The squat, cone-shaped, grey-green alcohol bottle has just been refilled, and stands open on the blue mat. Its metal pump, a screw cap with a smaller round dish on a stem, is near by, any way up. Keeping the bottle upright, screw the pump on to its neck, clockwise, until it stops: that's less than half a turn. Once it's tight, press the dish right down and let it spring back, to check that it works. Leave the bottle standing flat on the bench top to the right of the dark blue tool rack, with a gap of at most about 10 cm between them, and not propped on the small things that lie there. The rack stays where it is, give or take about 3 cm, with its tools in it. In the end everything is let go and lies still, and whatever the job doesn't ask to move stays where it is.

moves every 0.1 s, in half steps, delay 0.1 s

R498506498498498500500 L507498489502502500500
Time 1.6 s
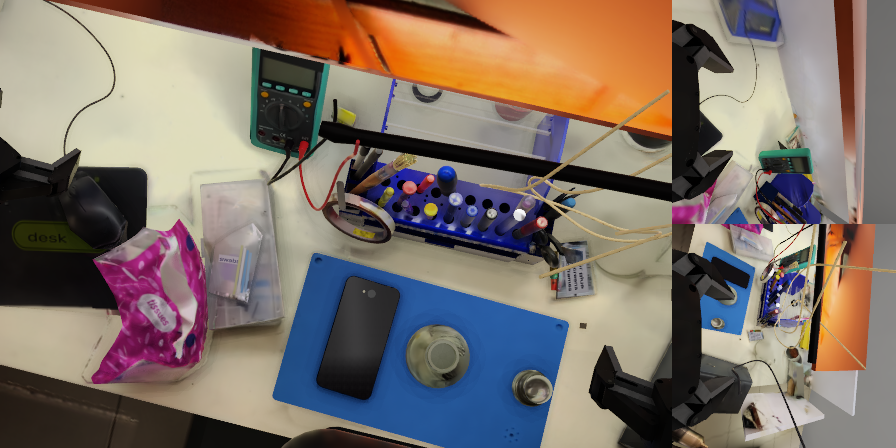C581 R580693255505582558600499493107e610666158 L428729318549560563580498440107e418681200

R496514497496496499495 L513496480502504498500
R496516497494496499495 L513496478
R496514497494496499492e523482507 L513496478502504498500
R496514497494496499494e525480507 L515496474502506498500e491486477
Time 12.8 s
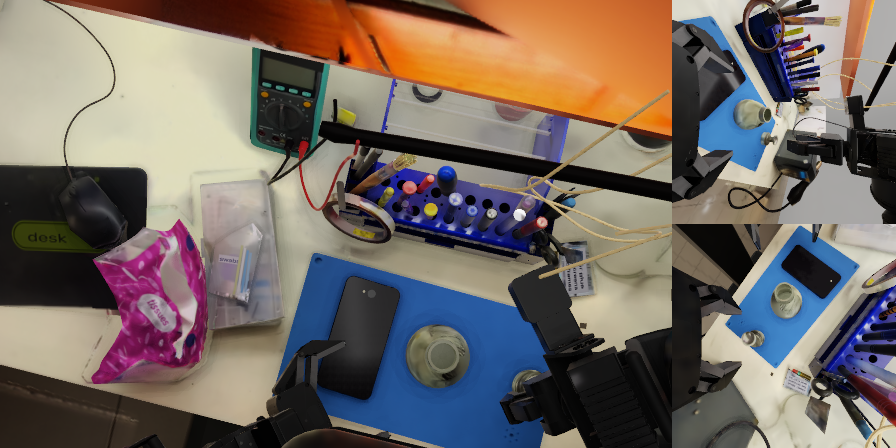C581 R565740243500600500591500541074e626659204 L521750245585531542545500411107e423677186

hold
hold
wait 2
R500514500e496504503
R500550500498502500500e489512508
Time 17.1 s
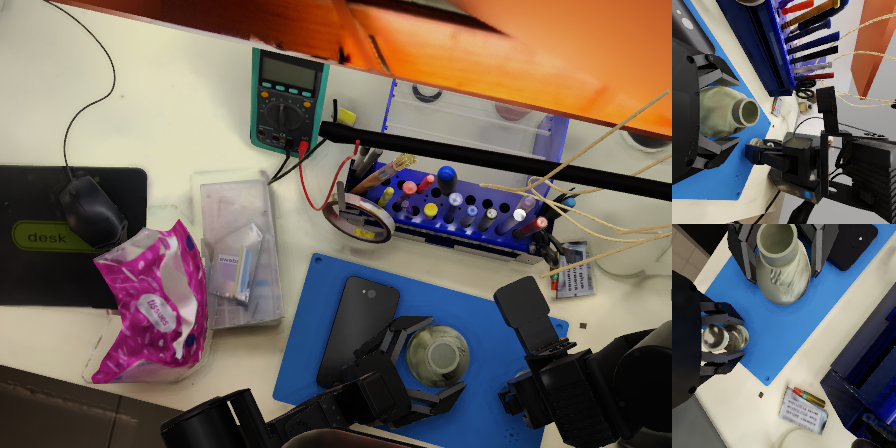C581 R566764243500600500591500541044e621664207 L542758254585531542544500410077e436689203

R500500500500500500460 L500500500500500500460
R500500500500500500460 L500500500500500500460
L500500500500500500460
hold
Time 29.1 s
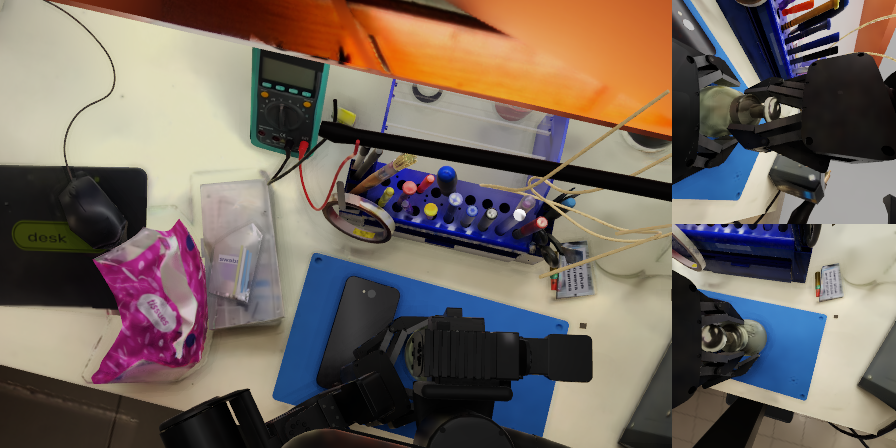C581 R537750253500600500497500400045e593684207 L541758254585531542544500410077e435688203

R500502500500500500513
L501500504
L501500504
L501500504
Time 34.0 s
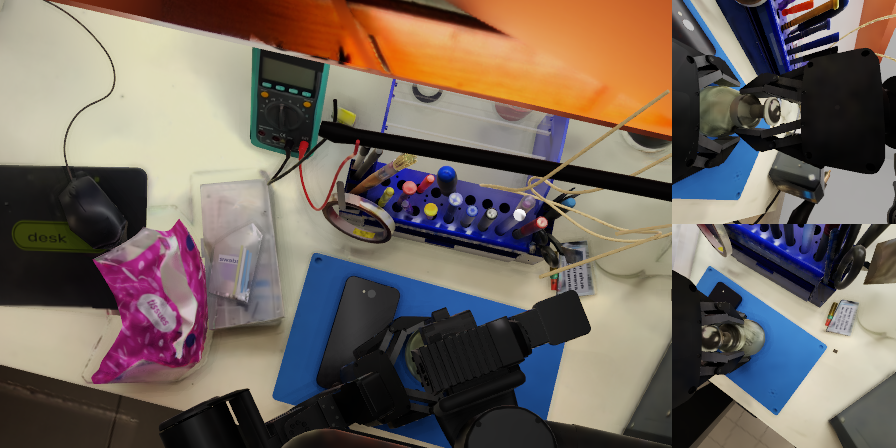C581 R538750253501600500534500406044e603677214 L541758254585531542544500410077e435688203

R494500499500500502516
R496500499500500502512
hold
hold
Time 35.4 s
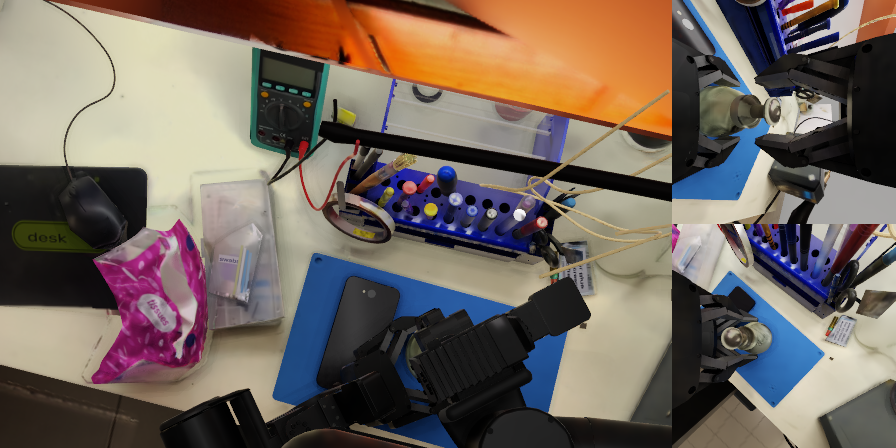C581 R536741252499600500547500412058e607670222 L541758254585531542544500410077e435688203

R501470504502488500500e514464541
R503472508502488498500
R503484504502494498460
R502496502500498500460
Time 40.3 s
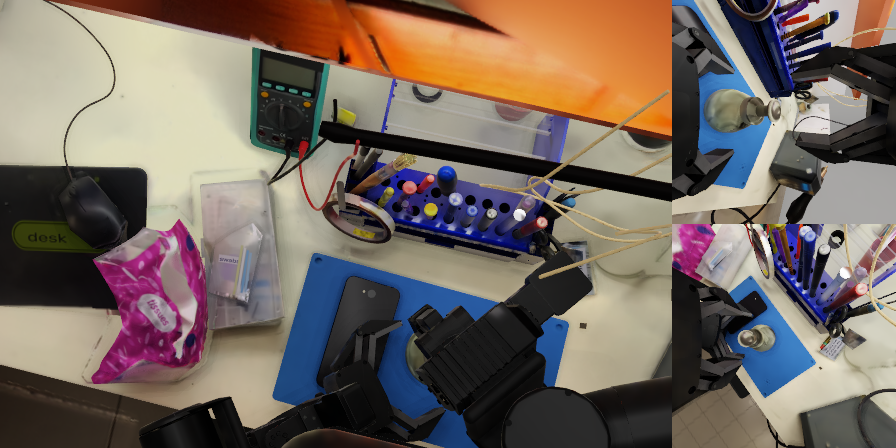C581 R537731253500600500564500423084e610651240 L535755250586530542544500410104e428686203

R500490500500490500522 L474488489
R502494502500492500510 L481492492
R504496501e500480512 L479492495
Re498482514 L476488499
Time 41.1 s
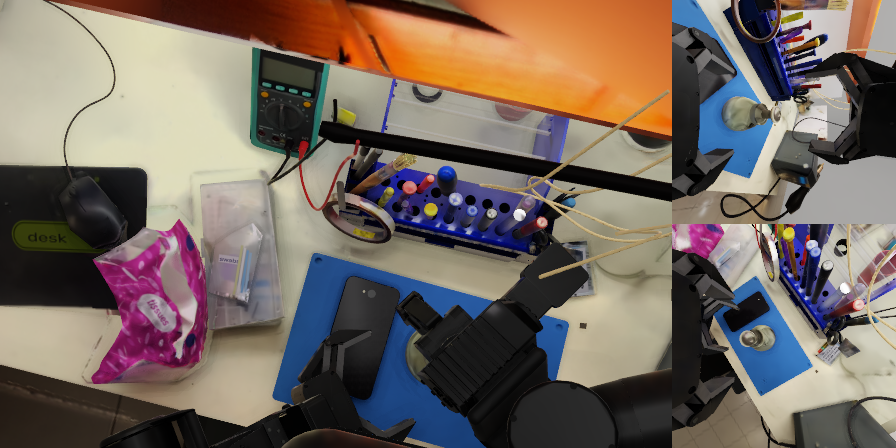C581 R536730252500600500568500427107e610647242 L526750248585531542544500410104e418681200

R502498500 L471486498
R500498500500496500500 L481490496
L480492501498496500500
L476488503
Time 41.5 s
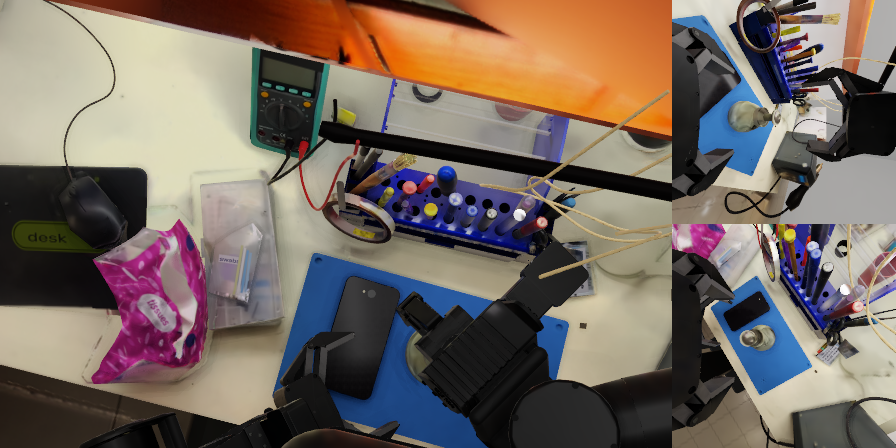C581 R537729252500600500569500428107e611647243 L522748248584532543546500411104e413678200

L472486504498498502500
L472486504
Re497490508 L472486504500496502500
Re497490508 L472486504
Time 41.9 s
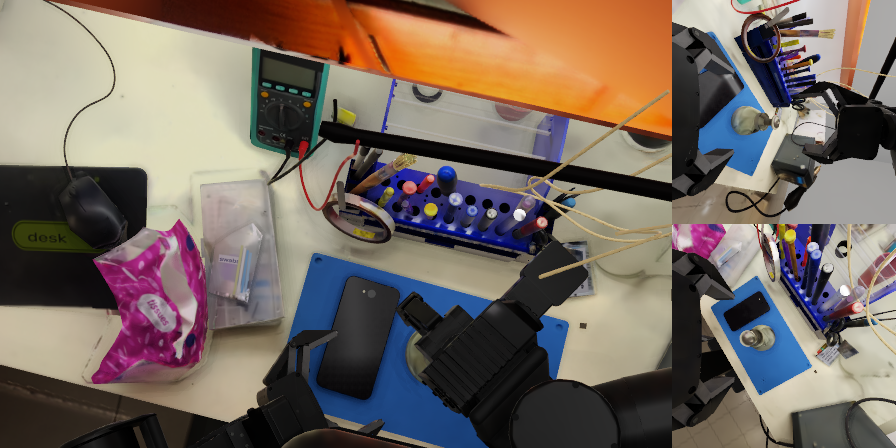C581 R537730252500600499570500428107e610647243 L516745249583533545547500412104e409674200

R501498504 L474486503498498502500
L472486504
L472486504498496502500
L472486504e483480490
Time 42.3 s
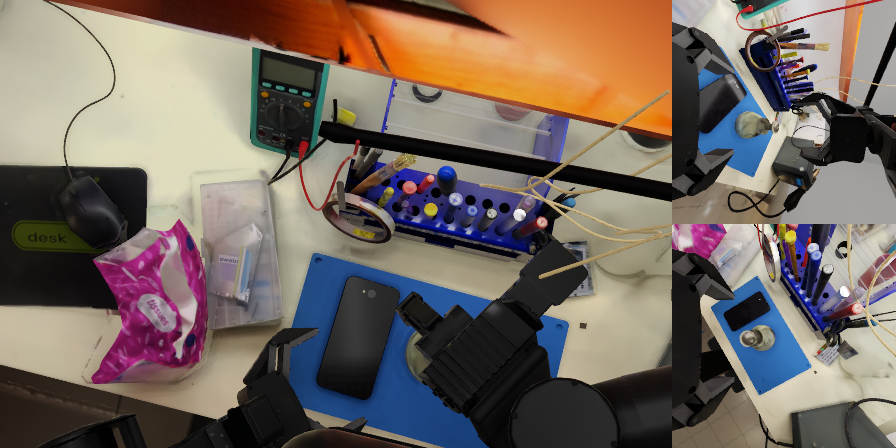C581 R537729252500600500570500428107e610646244 L511742249582535546549500413104e404671199

L474486503
L474486503500498502500
L474484503500496502500
L472486502
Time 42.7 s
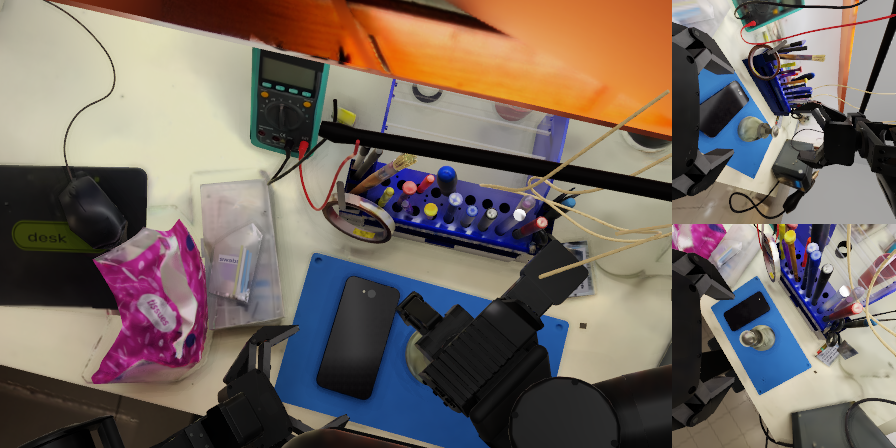C581 R537729253500600500570500428107e610646244 L506739250581536547550500414104e401667199

L472486502498498502500
L474486503
L474486503498498502500
L474486503
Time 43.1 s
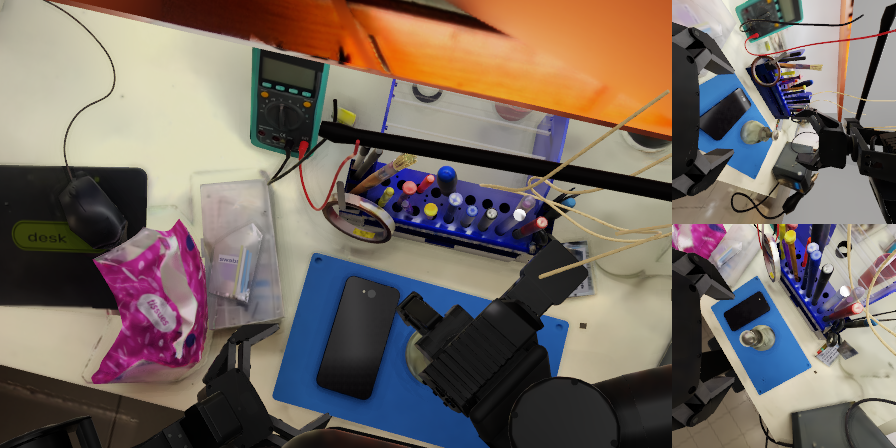C581 R537729253500600500570500428107e610645244 L501737251580537548552500414104e396662200

L474484503498498502500
L474486503
L478488501500498502500
L480488503
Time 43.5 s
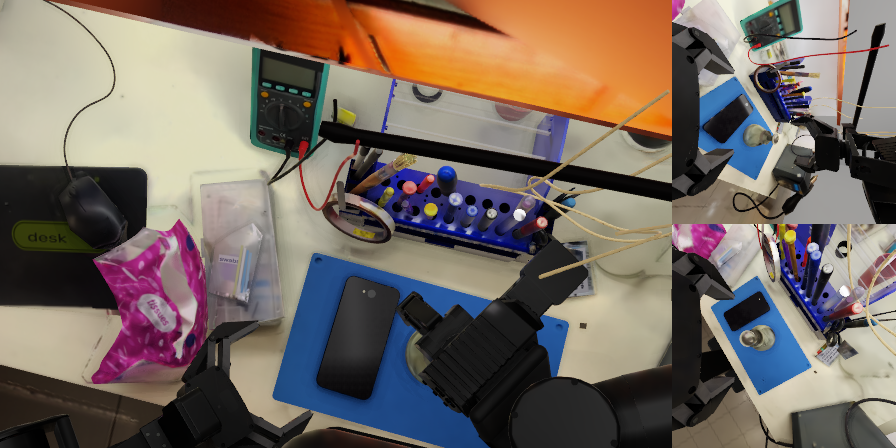C581 R537729253500600500570500428107e610645244 L496734251578539549553500415104e393658201

L482488502500498500500
L484490502
L486490502498498500500
L486492504
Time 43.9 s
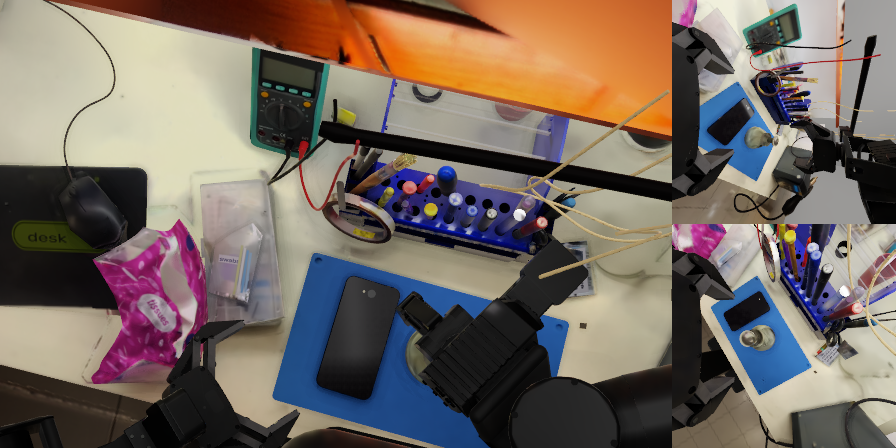C581 R537729253500600500570500428107e610645244 L492732252578539549554499416104e391655202

L488492502500498502500
L494494501
L494496501
L492496503
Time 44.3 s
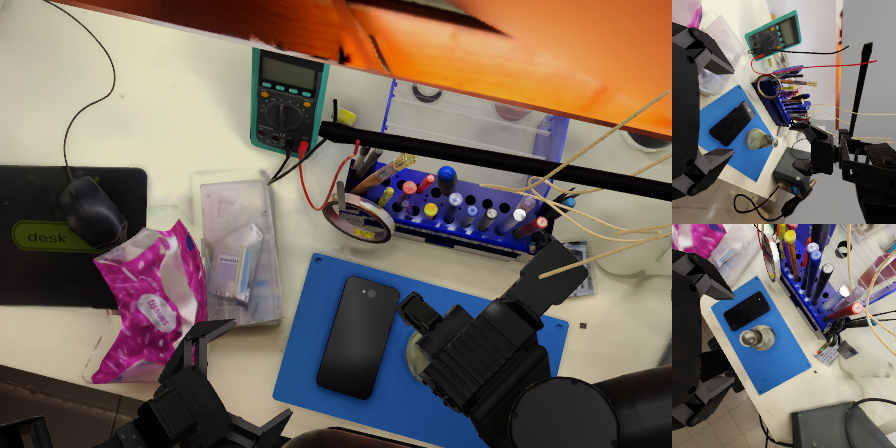C581 R537729253500600500570500428107e610645244 L491731252577540550554500416104e389653203

L490494503
L492494501
L494494501e497492494
L494494503500498500500
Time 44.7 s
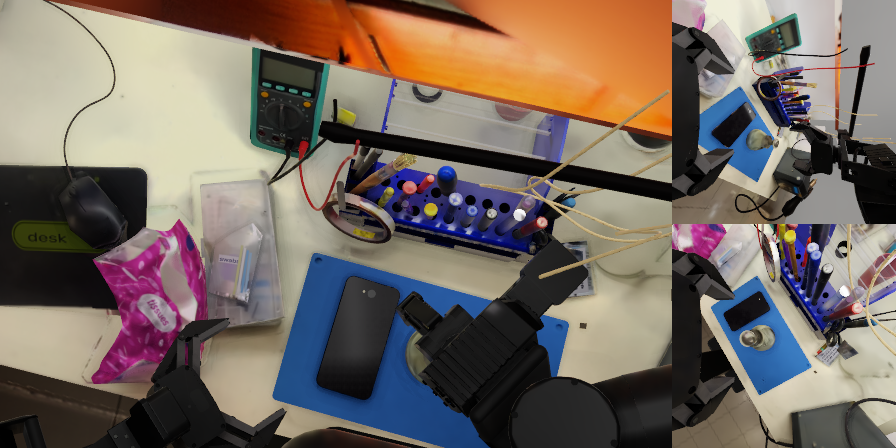C581 R537729253500600500570500428107e610645244 L489731252577540550554500416104e388652204

L494496503
L494496501
L496496503
L496496503
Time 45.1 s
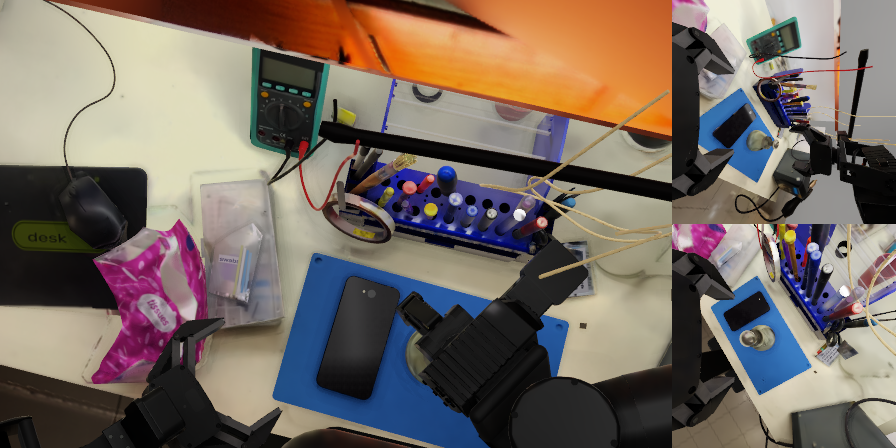C581 R537729253500600500570500428107e610645244 L488730252577540550555500416104e388651203

L496494503
L496494503
L496496503498498500500
L494496503
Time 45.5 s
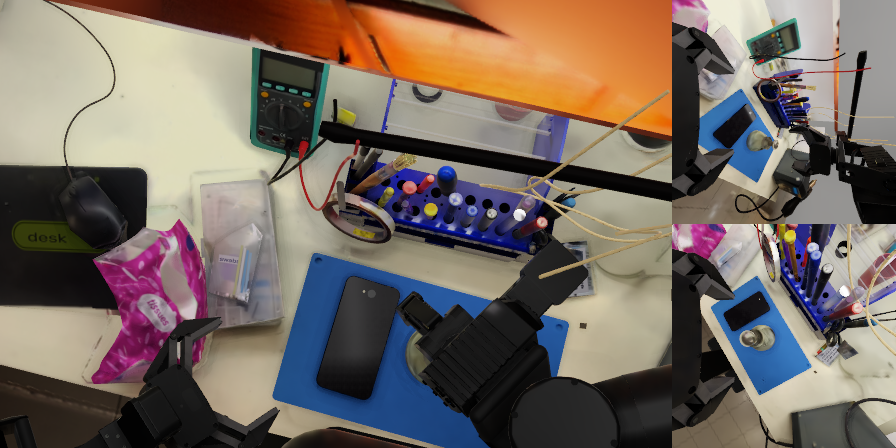C581 R537729253500600500570500428107e610645244 L487730252576540551556500417104e387650204

L494496501
L494496501
L496496503
L498496502
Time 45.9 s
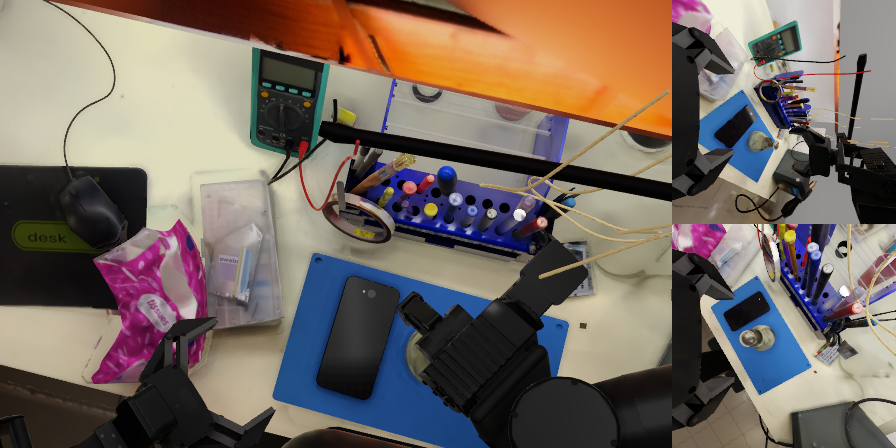C581 R537729253500600500570500428107e610645244 L486729252576541551556499417104e387649204

L498496502
hold
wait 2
R498500500502500502500e502502498
R490500503505500505500e503510492
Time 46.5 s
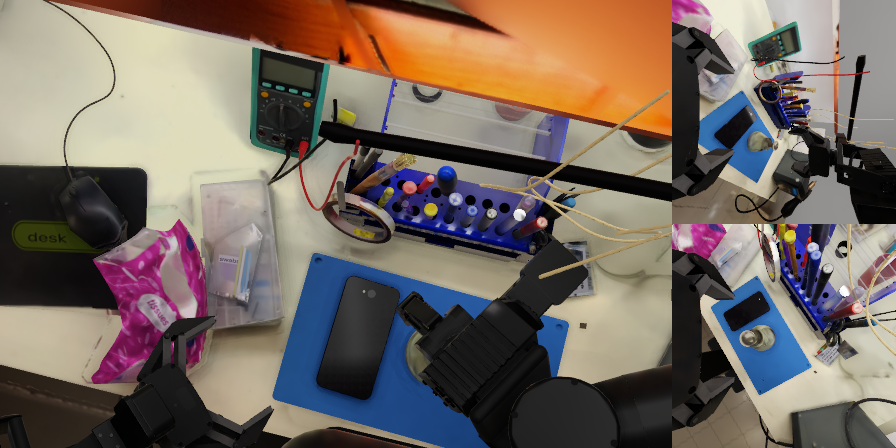C581 R537729253499600501570501428107e610646243 L486729252576541551556499417104e387648205

R480502505505500509500e506520483
R473502510510500513500e509528475
R470500514514502516500e512534466
R468500516515502518500e515538458
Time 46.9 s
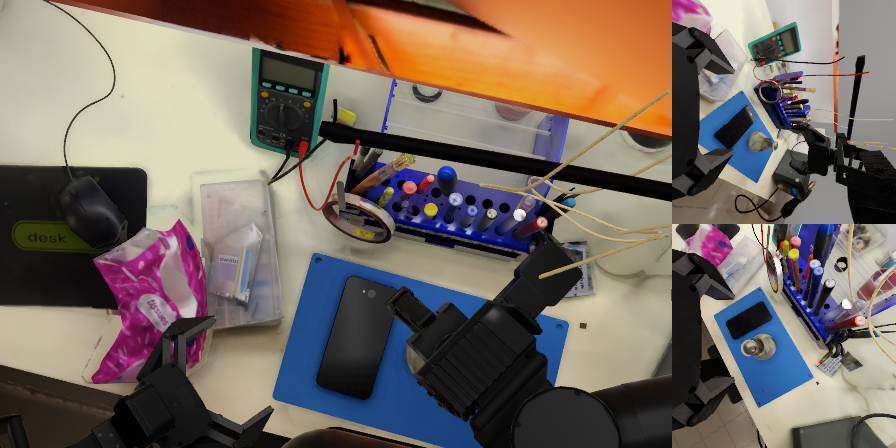C581 R531729256491599509569513429107e612651239 L486729252576541551556499417104e387648205

R470500518517502520500e515542450
R477498521523504519500e516544441
R484496518524504517500e515544433
R492498515524504515500e516542427
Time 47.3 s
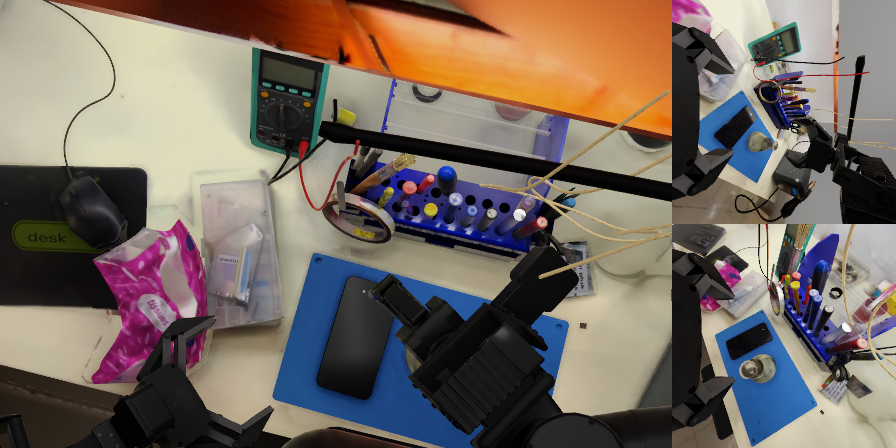C581 R526728261478594526566534433107e615659228 L486729252576541551556499417104e387648205

R504498516526506511500e516540421
R516496512527506506500e515534415
R525498505529504502500e514528411
R534500497528504498500e514520411
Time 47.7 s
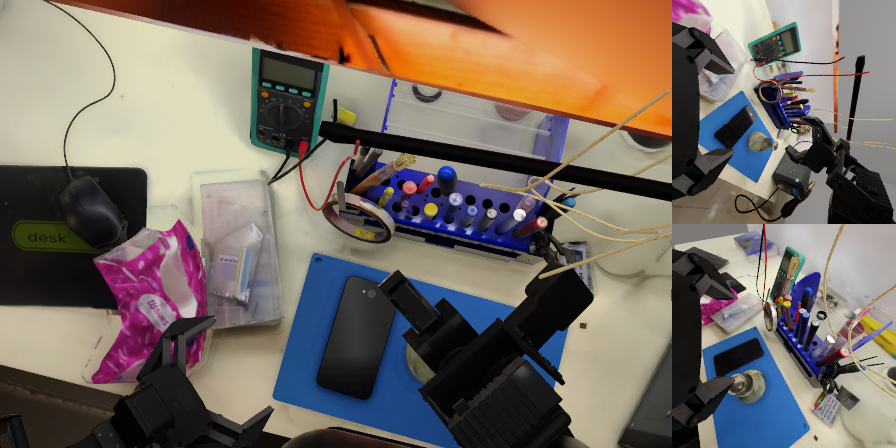C581 R527725266474585545562551440107e617665214 L486729252576541551556499417104e387648205

R539502489525502493500e512512412
R542502482525498489500e513504414
R545502476524496485500e513498418
R546502470524496481500e512492422
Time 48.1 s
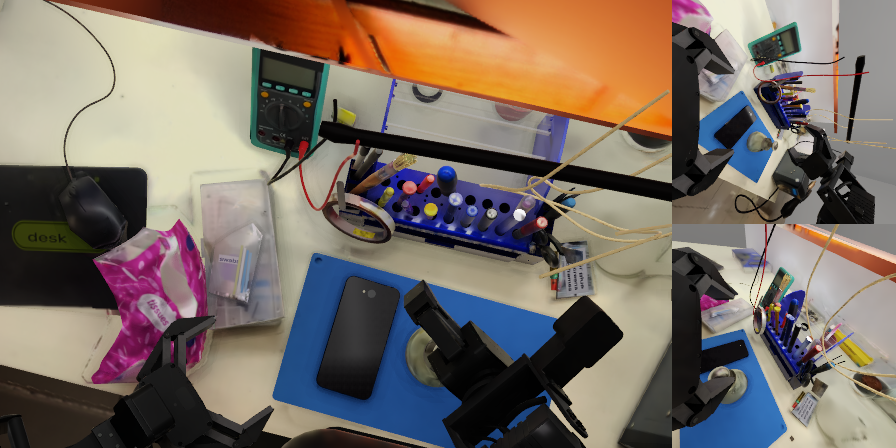C581 R536724265479574564567559455107e620667195 L486729252576541551556499417104e387648205

R540504464520494481500e511488428
R535504461517490480500e511482434
R533504459515488478500e510478440
R527504458513488480500e509478448
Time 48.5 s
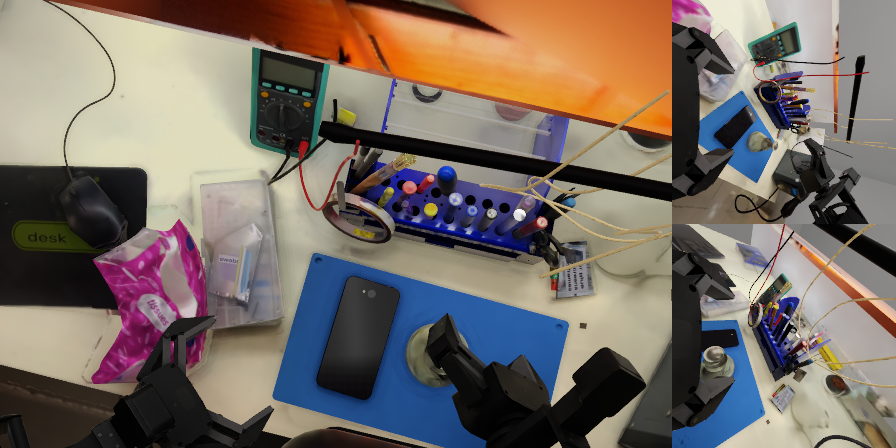C581 R543723258484565574578554469107e623664182 L486729253576541551556499417104e387648205

R521504461512488482500e509478458
R518504465508490483500e508480467
R514504472506490485500e506484473
R509502479505492489500e505486479
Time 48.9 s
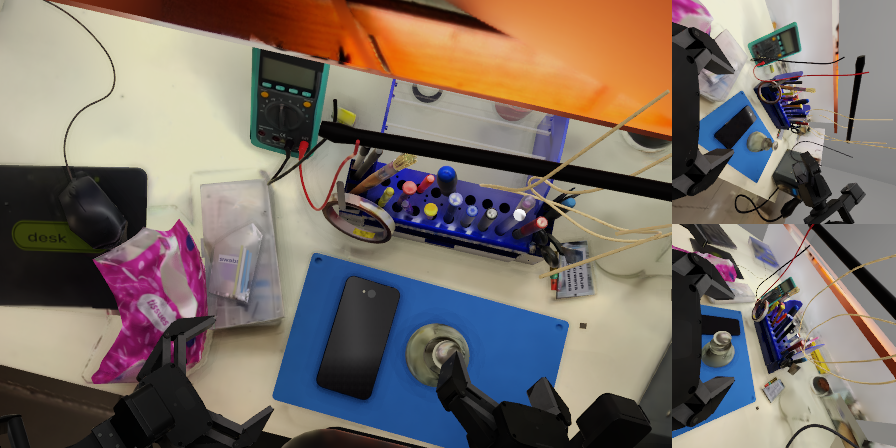C581 R546723252485561578586546480107e624660175 L486729253576541551556499417104e387648205

R506502485501496494500e502492488
R503502494e501496496
hold
hold
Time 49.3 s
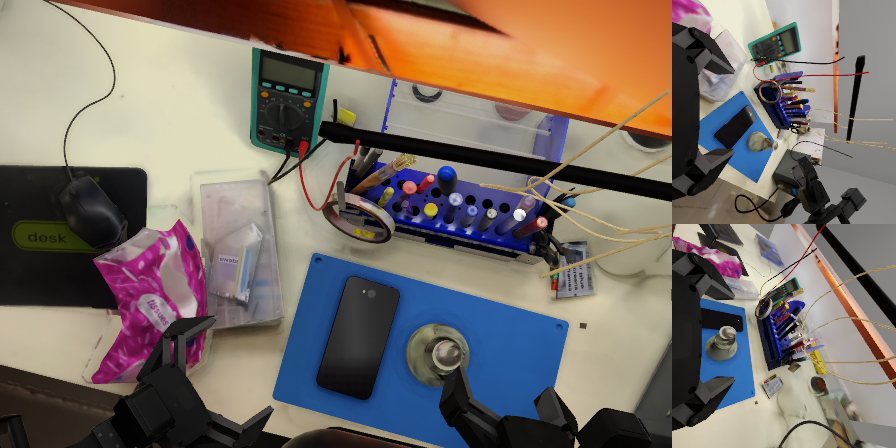C581 R547724250486561578588544481107e624660173 L486729253576541551556499417104e387648205

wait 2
R497496506504500499500e496504499
R491490521514498500500e487514494
R485486540528496500500e474528485
R485482552538498499500e458540475
R487484554542498496500e445546465
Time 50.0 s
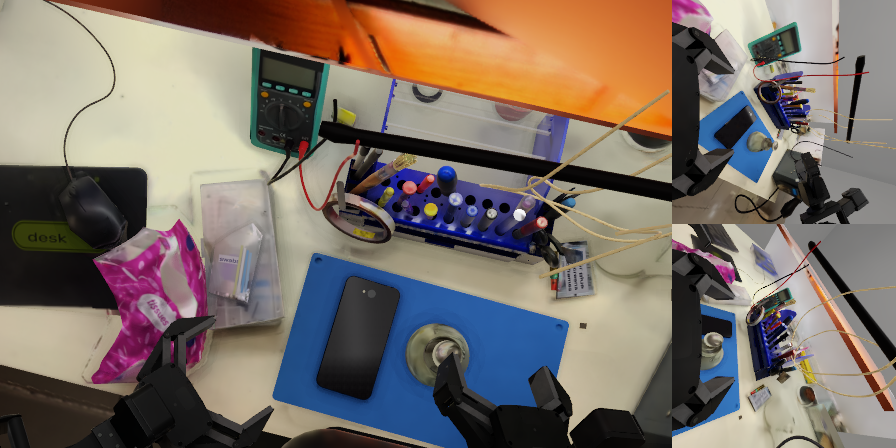C581 R544719258483544588589546493107e619664170 L486729253576541551556499417104e387648205

R492490545543498490500e434546456
R500502530542498482500e422544446
R505524507535496475500e413536439
R512552482524496471500e408524434
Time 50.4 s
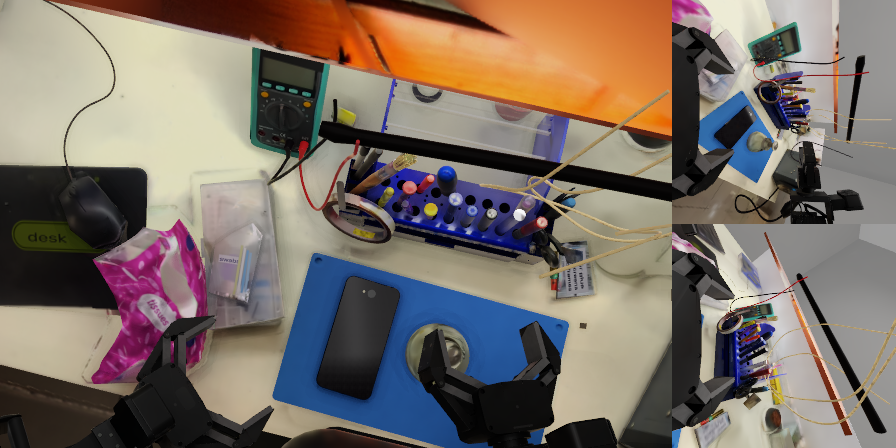C581 R542718265481516597593534513107e604672160 L486729253576541551556499417104e387648205

R512578456512494466500e406514430
R511600432499494466500e406502432
R510612410490492467500e413492437
R506612396482490472500e422484444
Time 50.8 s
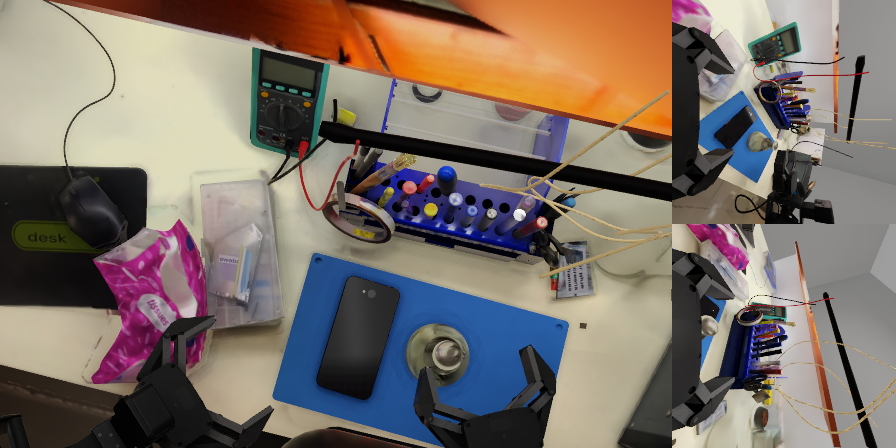C581 R542735253476516596597509523107e587674148 L486729253576541551556499417104e387648205

R504602395479492479500e435482454
R502578411480494485500e451482466
R502546441487496492500e471488478
R505518475494500497500e489494491
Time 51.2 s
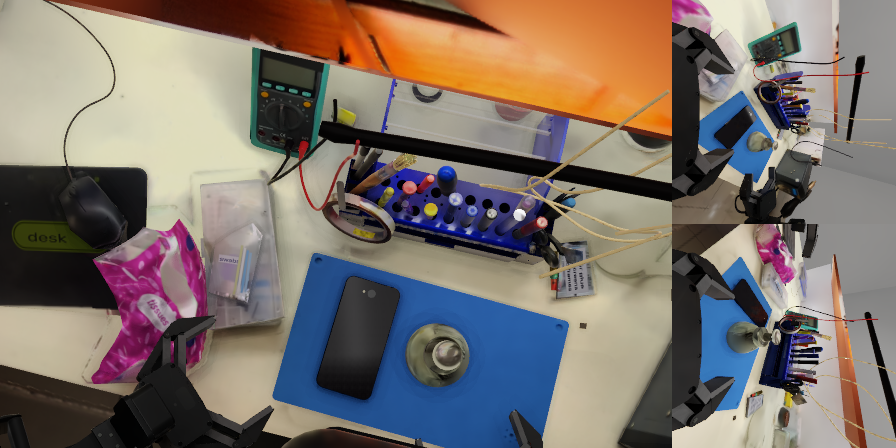C581 R542751236473531591596500528107e577672141 L486729253576541551556499417104e387648205

R501504496
R500500500
hold
hold
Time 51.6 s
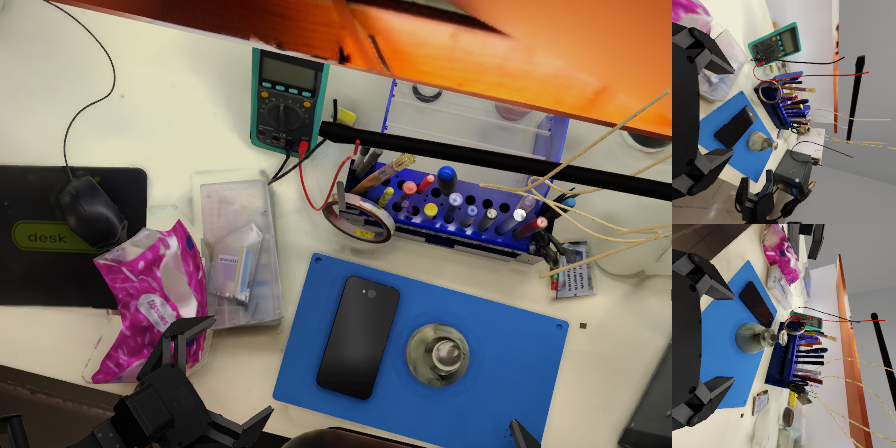C581 R542752235473531591596500528107e575673142 L486729253576541551556499417104e387648205

R495514525e490516517
R479536586e473550556
R462542640e462572590
R463524630e469560583
R481506567e486528544
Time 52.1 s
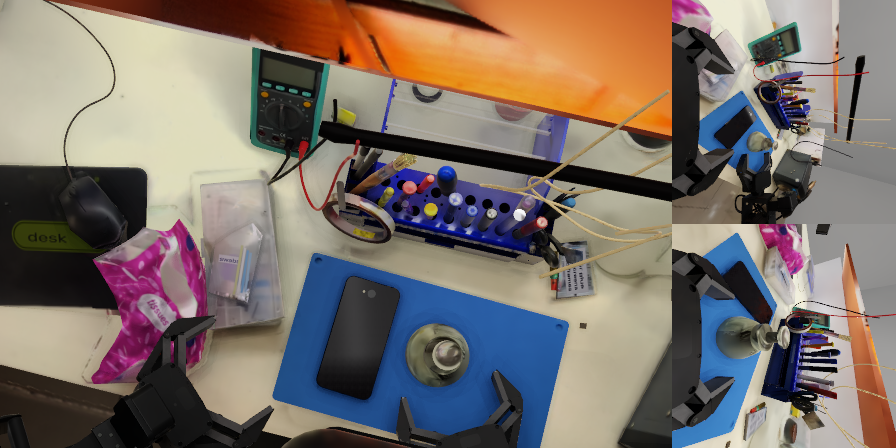C581 R537759255474532591596500528107e571680150 L486729253576541551556499417104e387648205

R494500517
hold
hold
hold
R498500500500500500460
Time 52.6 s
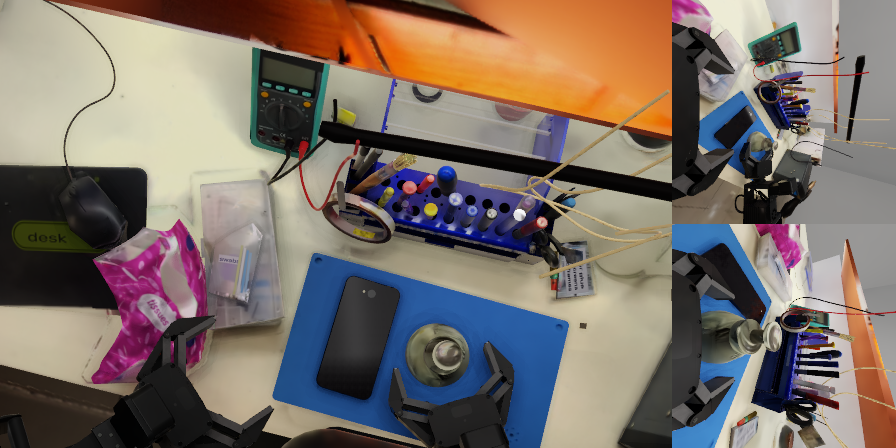C581 R536759257474531591596500528107e569682154 L486729253576541551556499417104e387648205

R498500500500500500460
R498500500500500500460
R498500500500500500460
R500500500500500500460
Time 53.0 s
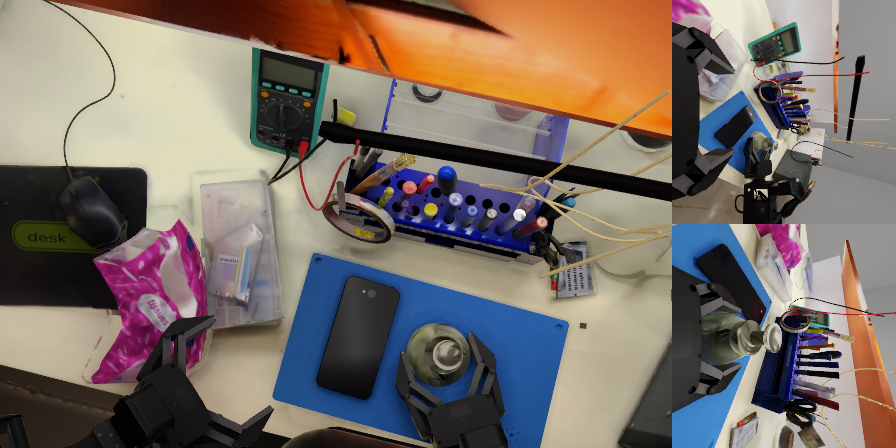C581 R536759257474532591596500528077e569682154 L486729253576541551556499417104e387648205

R500500500500500500460
R500500500500500500460
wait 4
R512496502502506500490e502498498
R546482512502520500490e505494489
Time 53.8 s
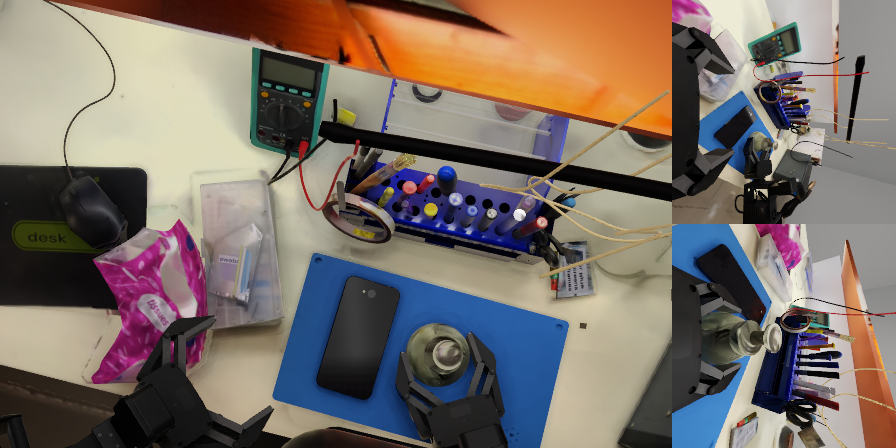C581 R537759257475531592597500526077e570682153 L486729253576541551556499417104e387648205

R589462518504538499490e511484476
R623442516504550497490e518478465
R638434504502556498490e523470459
R638426492504558499490e523468459
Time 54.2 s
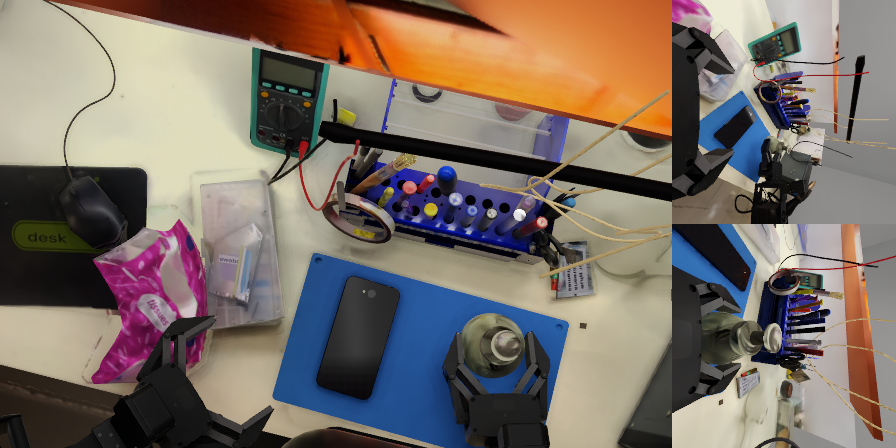C581 R560749260509531595600499491077e572678148 L486729253576541551556499417104e387648205

R625428481502556502490e521468463
R603438474498548502490e520470467
R577448475500536502490e517474474
R546466484500520502490e510484485
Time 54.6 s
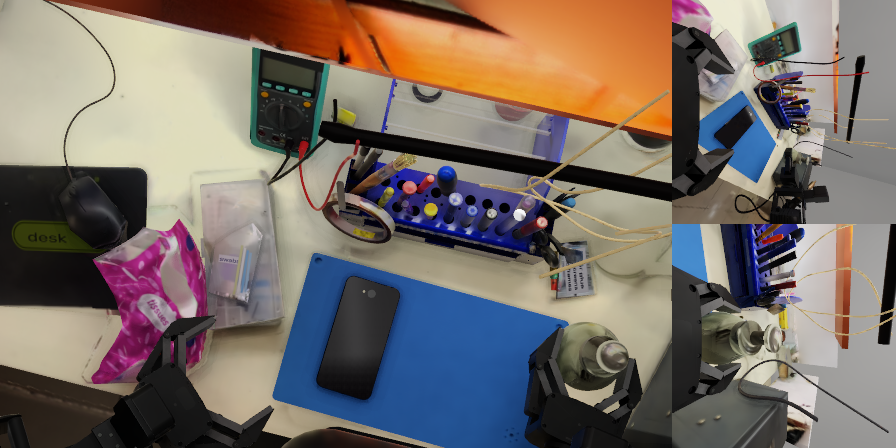C581 R583737256542531585590500456077e576673142 L486729253576541551556499417104e387648205

R517486494500506500490e505492493
R506494499
R504496501
R504494501
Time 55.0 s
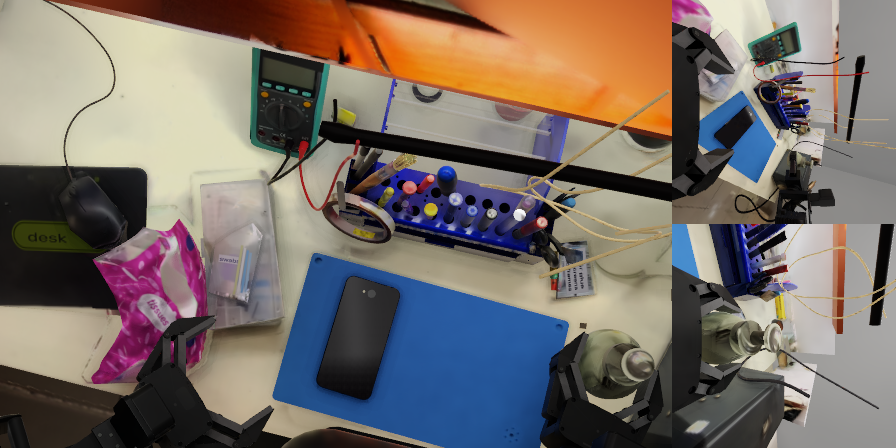C581 R584736255544532584589500453077e577671141 L486729253576541551556499417104e387648205

R504494501
R502496502
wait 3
R501506506500502502490e499506506
R501522522501504504490e501522526
